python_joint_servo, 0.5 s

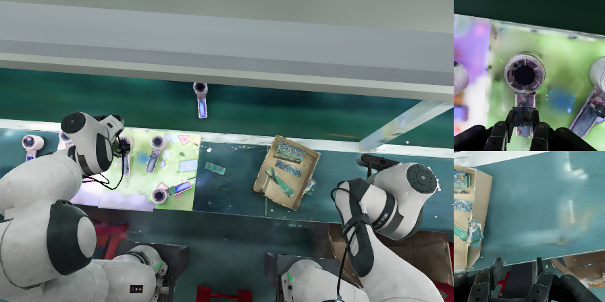R joints -24 -33 5 -166 4 132 -13, 304 -411 203, 0 0 -100, -18 -98 0, 48. L joints 2 4 16 -151 -3 155 13, 403 441 87, 0 -1 -100, 13 -99 1, 27. Camera 170 4 1181, 25 2 -97, 8 -100 0
right.servo_j([-0.417, -0.581, 0.087, -2.892, 0.067, 2.305, -0.223])
right.gripper.move(0.048)
left.servo_j([0.030, 0.073, 0.286, -2.641, -0.058, 2.701, 0.225])
left.gripper.move(0.027)

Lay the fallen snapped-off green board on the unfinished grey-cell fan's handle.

left.servo_j([0.043, 0.181, 0.255, -2.643, -0.144, 2.812, 0.278])
left.gripper.move(0.000)
